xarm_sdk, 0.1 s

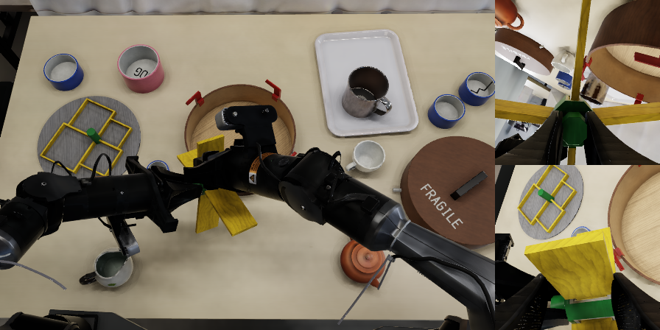R 263 53 222, 38 59 -72, 32 -81 -49, 47. L 234 93 184, 30 -79 -53, 75 54 -38, 18. Camera 8 -16 849, 37 3 -93, 3 -100 -1
right.set_servo_cartesian([262.6, 52.9, 221.8, -145.5, -29.8, 3.0])
right.set_gripper_position(403)
left.set_servo_cartesian([233.6, 93.4, 184.2, -144.5, 49.3, 154.0])
left.set_gripper_position(152)

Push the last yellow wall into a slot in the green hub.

right.set_servo_cartesian([261.5, 52.8, 220.4, -145.5, -29.6, 3.0])
right.set_gripper_position(531)
left.set_servo_cartesian([234.6, 93.5, 185.6, -144.4, 49.6, 154.3])
left.set_gripper_position(5)
